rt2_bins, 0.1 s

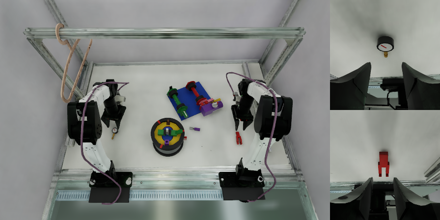R 252 -342 58, -23 1 -97, -6 -100 1, 36. L 282 319 61, -11 6 -99, -21 -98 -3, 51. Camera -167 16 969, 51 3 -86, -1 -100 -4

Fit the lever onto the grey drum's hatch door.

0 128 128 128 128 128 128 154 128 127 127 127 128 128 107
